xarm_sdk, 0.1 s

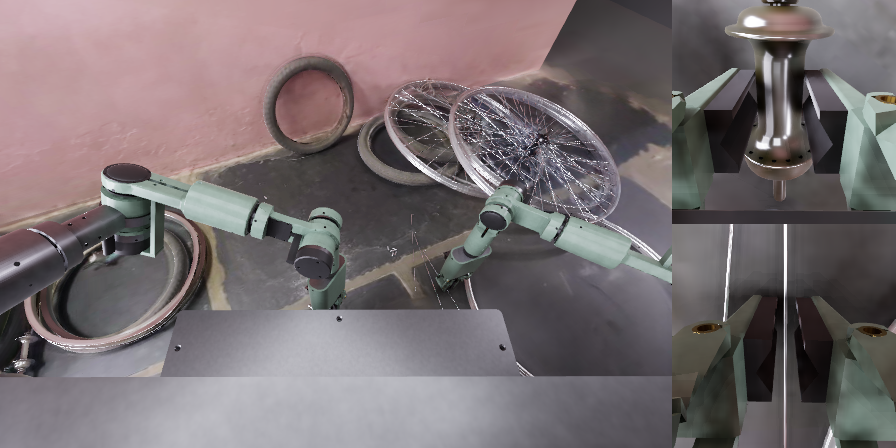R 480 -311 23, 1 0 -100, 34 -94 0, 9. L 358 22 115, -15 0 -99, 83 -54 -13, 23. Base. Camera 108 1 877, 56 1 -83, 0 -100 -1
right.set_servo_cartesian([479.9, -310.9, 23.0, 179.9, -0.4, 19.7])
right.set_gripper_position(103)
left.set_servo_cartesian([358.1, 22.4, 114.9, -172.7, 4.7, 57.8])
left.set_gripper_position(264)
base.move(0.0, 0.0, 0.0)

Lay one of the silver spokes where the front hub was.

right.set_servo_cartesian([479.8, -310.8, 21.0, 179.9, -0.4, 19.7])
right.set_gripper_position(122)
left.set_servo_cartesian([358.2, 22.4, 114.9, -172.8, 4.7, 57.7])
left.set_gripper_position(0)
